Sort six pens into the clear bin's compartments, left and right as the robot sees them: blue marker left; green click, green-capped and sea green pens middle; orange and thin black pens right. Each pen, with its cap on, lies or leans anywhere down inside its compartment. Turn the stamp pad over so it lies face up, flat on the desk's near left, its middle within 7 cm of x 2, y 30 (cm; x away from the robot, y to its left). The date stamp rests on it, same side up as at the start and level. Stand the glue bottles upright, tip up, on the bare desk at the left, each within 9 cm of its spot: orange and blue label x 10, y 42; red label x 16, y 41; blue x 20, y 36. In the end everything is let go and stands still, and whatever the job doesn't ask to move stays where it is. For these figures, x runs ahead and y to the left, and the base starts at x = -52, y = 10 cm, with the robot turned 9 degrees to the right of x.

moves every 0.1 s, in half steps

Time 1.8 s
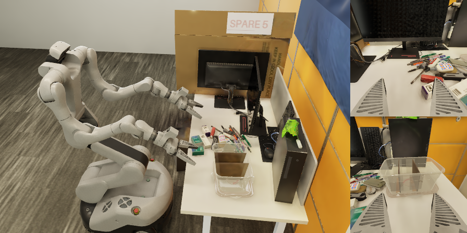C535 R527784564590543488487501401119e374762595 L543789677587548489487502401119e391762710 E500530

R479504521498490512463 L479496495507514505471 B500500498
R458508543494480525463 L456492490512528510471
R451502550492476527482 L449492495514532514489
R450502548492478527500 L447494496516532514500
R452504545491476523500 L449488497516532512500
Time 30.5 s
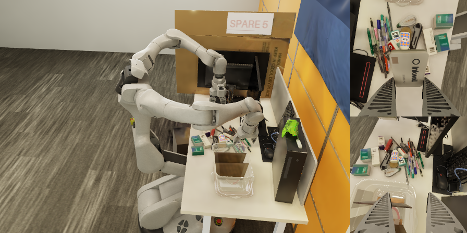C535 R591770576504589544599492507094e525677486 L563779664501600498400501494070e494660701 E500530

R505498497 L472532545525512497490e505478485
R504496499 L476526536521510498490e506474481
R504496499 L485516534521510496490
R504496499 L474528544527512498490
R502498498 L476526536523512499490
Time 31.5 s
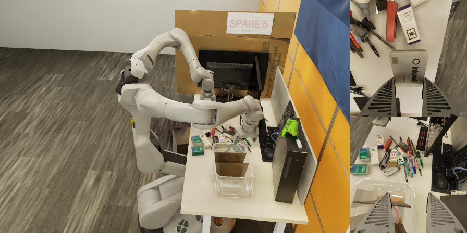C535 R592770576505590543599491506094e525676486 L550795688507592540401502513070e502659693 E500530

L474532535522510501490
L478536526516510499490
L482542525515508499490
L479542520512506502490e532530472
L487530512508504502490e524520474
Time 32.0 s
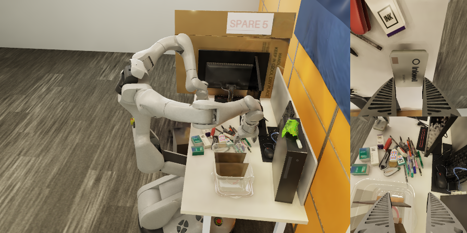C535 R592770576505590543599491506094e525676486 L546804695510585551402500520070e510666687 E500530

L495524505
L496524501
L494524501
L496520499
L498516498
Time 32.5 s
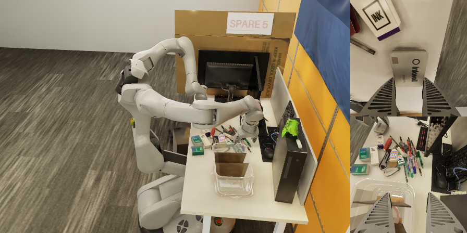C535 R592770576505590543599491506094e525676486 L545810696510585552402499520070e512670686 E500530

L501510496
L503508497
L503510497
L503512497e509504488
L502510498e509502486
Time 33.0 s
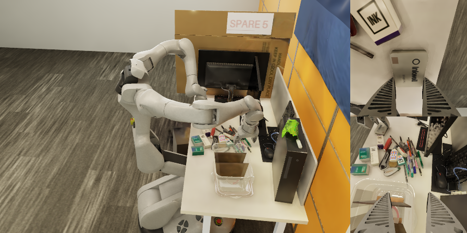C535 R592770576505590543599491506094e525676486 L545813696510585552402500520070e513672685 E500530

hold
hold
hold
hold
hold
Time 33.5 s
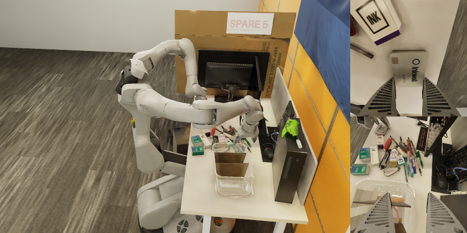C535 R592770576505590543599491506094e525676486 L545813696510585552402500520070e514672684 E500530

hold
L498500498500500500515
L498500498500500500515
L502500498500502500511
hold
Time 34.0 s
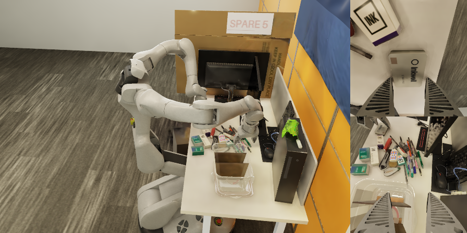C535 R592770576505590543599491506094e525676486 L545813696510585552402499520083e513671684 E500530

hold
hold
hold
L503458486500498500500
L502416472498494500500
L523422460491482496500
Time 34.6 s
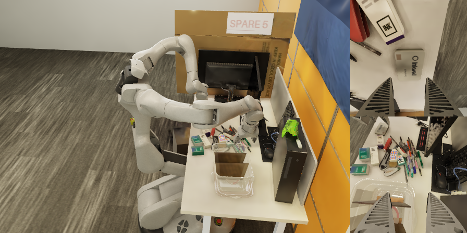C535 R592770576505590543599491506094e525676486 L546804691509586551401500517083e512666683 E500530

L538448457483472494500
L523478478488480497500
L521492478488480497500
L530494464482472498500e503500497
L537494461480468498500e505502495
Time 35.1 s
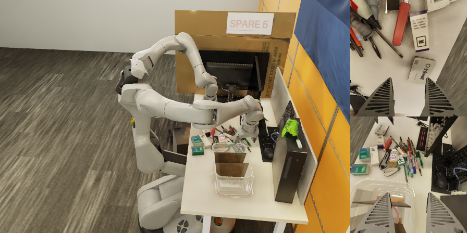C535 R592770576505590543599491506094e525676486 L553798683502591541400504497083e510662685 E500530

L546492457480468496500
L538496455480468496500
L535496458480468498500
L535496460480466498500
L535496458480466498500
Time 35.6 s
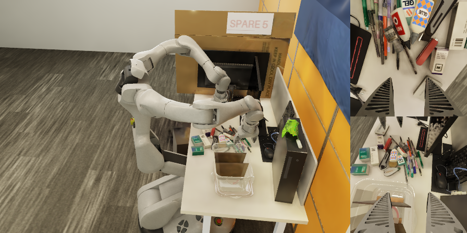C535 R592770576505590543599491506094e525676486 L567795669498598522406505467083e512666684 E500530

L533498460480466498500e511510486
L535498460480466498500e512506482
L546494459482470496500
L535500460484474497500
L518506475488480499500
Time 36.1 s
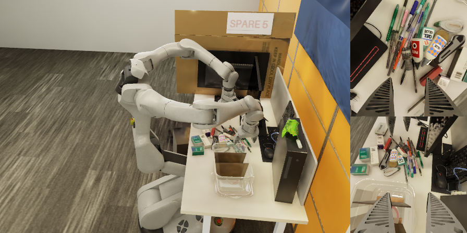C535 R592770576505590543599491506094e525676486 L577794659498600505417501444083e514670681 E500530

L507518485494484501500
L505524487496484499500e509510486
L499526487496486501500e509504486
L510512492498492498500
L506510491498494500500
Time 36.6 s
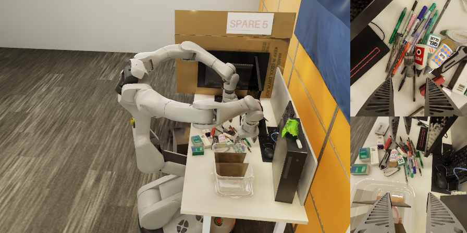C535 R592770576505590543599491506094e525676486 L579798657499600502424501435083e516672679 E500530

L498512491498492502500
L499512494498492502500
L497514493498494502500e506492483
L498512491498494500500e506486481
L514496493
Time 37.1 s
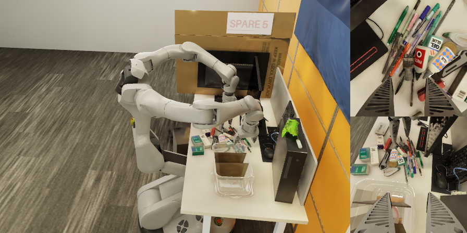C535 R592770576505590543599491506094e525676486 L579802655499600501427500431083e517672677 E500530

L505498497
hold
hold
hold
hold
hold
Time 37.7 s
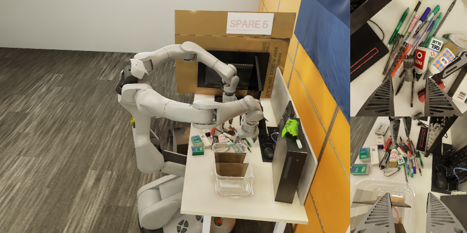C535 R592770576505590543599491506094e525676486 L579801655499600501427500431083e517672676 E500530

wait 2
L500500500500498500492
L500500500500498500492
L500498500500500500484
L498498500500500502484
L500500500500500502484
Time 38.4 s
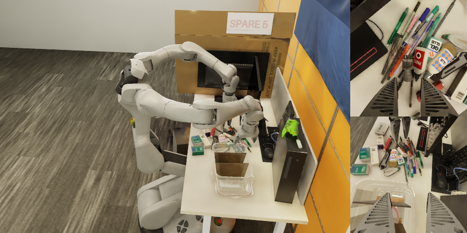C535 R592770576505590543599491506094e525676486 L579801654499600500428499431056e517672676 E500530

L503500503502500498484
L502500500500500498484
L497500497500500502486
L498500500500500502492
hold
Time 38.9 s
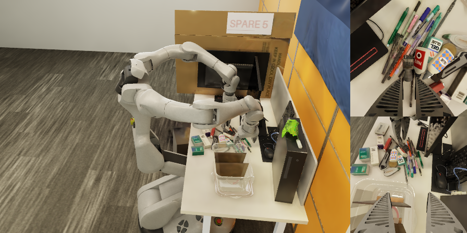C535 R592770576505590543599491506094e525676486 L579801654499600500428499431031e518672675 E500530

hold
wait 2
L506514501492500507500
L508526502487498514500
L509520498490498510500
L506518493495500505500
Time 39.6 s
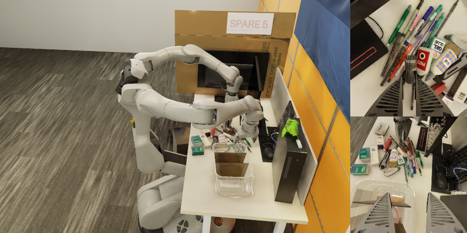C535 R592770576505590543599491506094e525676486 L581805655493600494429491430031e520675671 E500530

L499518496
L497518497
L498514498498500502500
L498512498
L497514497
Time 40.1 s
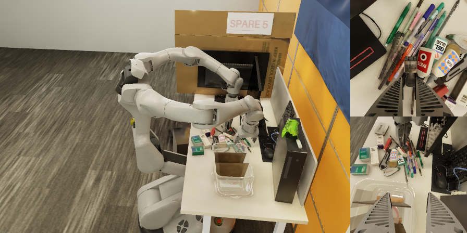C535 R592770576505590543599491506094e525676486 L581808655492599493429489431031e521678670 E500530

L497516497e504502489
L498516498e504502489
L505502495
L501500494
L499500496
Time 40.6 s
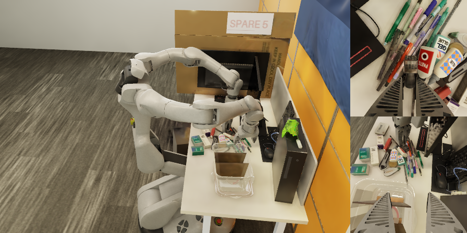C535 R592770576505590543599491506094e525676486 L580810655491599493429489431031e521678668 E500530

L499500496
L499500496
L499500496
L499500496
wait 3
L500500498500500500492
L500500498500500500492
L500500500500500500484
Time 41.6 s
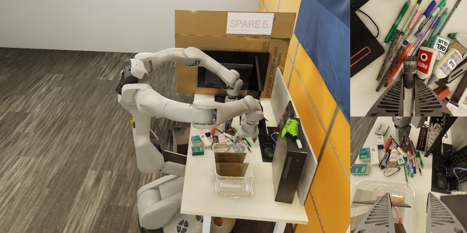C535 R592770576505590543599491506094e525676486 L580810655491599493429489431025e521678668 E500530

L500500500500500500492
L500500500500500500485
L500500500500500500492
L500500500500500500492
L501458506500502500492
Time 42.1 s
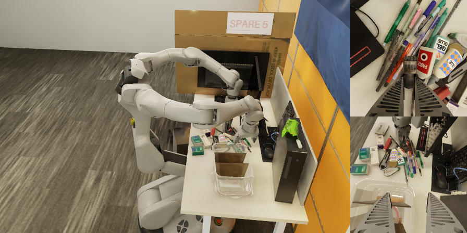C535 R592770576505590543599491506094e525676486 L580809654491599493428489431025e521677669 E500530

L499416512
L484426537502512498490
L464458554503524497490
L464476545500522498490
L462486543498522498490
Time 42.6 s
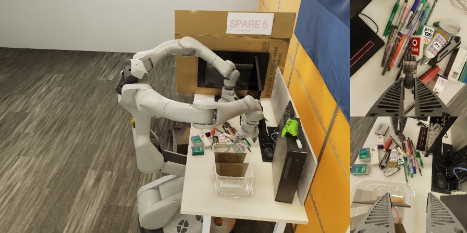C535 R592770576505590543599491506094e525676486 L573797663491599494419489442025e514666679 E500530

L455496550498526498490
L458496542500522500490
L459494540500524498490
L453498547500528498490e453486555
L459496538498522500490e459492549
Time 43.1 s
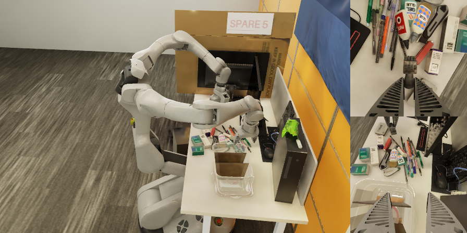C535 R592770576505590543599491506094e525676486 L562797674491600496408490462025e505661691 E500530

L457500540498520500490
L453500547500526498490
L460496536498522498490
L460496536498522498490
L454498545500528498490
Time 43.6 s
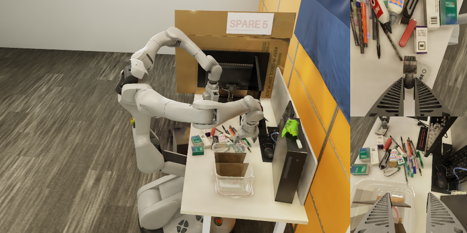C535 R592770576505590543599491506094e525676486 L550798686491600498402491482025e495659700 E500530

L461496537498524500490
L472508527498518500490
L474522527500514498490
L475524521500512498490
L487514514498508500490
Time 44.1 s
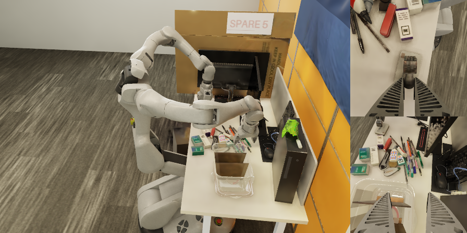C535 R592770576505590543599491506094e525676486 L543802692491600499400491496025e488660705 E500530

L495516505
L499522506
L497524505
L499518504
L502514502
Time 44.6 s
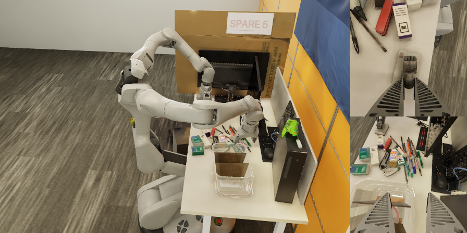C535 R592770576505590543599491506094e525676486 L542806693491600498400491497025e489662706 E500530

L502510502
L502510502
L502512502
L502514502
L502508502
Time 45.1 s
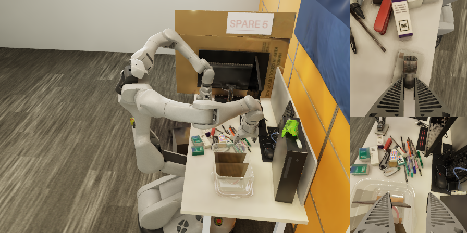C535 R592770576505590543599491506094e525676486 L542809693491600498400491497025e490664705 E500530

L502502502
hold
hold
hold
hold
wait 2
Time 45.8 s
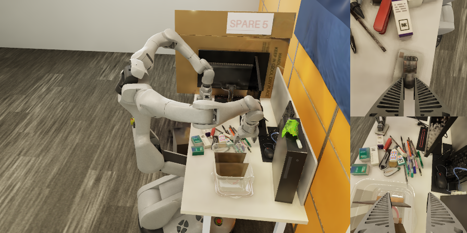C535 R592770576505590543599491506094e525676486 L543809693491600498400491497025e490664705 E500530

L500500500502500498524
L500500500500500498524
L500500502500500500515
hold
hold
